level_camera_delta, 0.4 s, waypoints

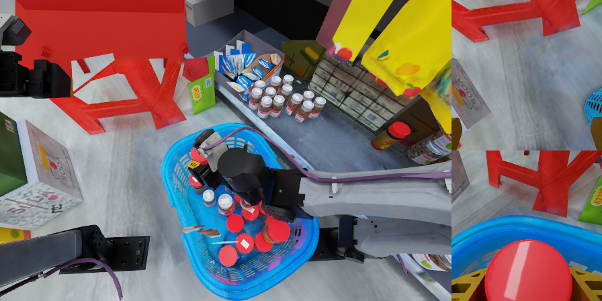R -52 423 222, -67 40 63, 68 -3 73, 51. L -355 259 275, -2 88 47, 100 1 3, 93. Camera 694, 2 87 49, 100 -2 0

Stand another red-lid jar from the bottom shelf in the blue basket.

R465545495505481512458 L500500500
